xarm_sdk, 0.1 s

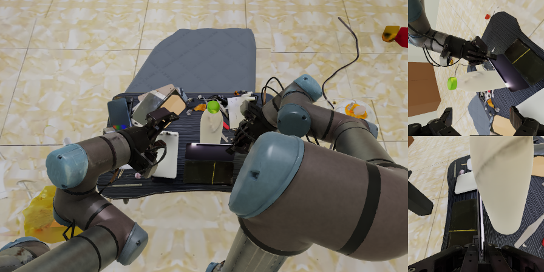R 461 -111 62, -23 58 -78, 96 -2 -29, 7. L 430 64 231, 61 -54 -57, -43 38 -82, 87. Camera 31 -25 967, 46 0 -89, 4 -100 2
right.set_servo_cartesian([461.3, -111.1, 62.4, -159.5, -33.4, 77.3])
right.set_gripper_position(72)
left.set_servo_cartesian([429.9, 63.8, 231.0, -125.0, -0.2, -131.5])
left.set_gripper_position(844)

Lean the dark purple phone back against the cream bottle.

right.set_servo_cartesian([461.4, -111.0, 58.3, -158.9, -33.7, 77.0])
right.set_gripper_position(0)
left.set_gripper_position(850)
